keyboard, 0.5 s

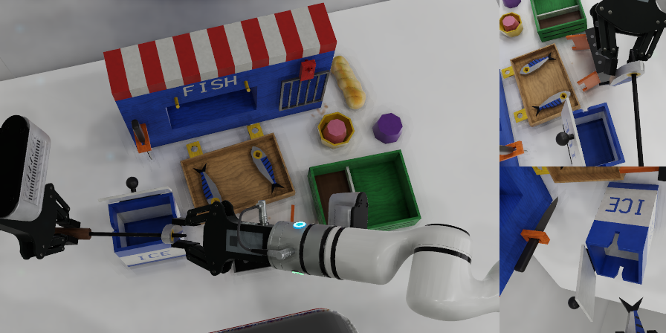R -84 817 193, -85 47 21, -3 36 -93, 22. L -226 803 191, 38 93 -1, -5 1 -100, 14. Camera 1032, 0 95 33, 100 0 0

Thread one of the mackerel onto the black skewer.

R> a13 f1 w1 x11 L> x14
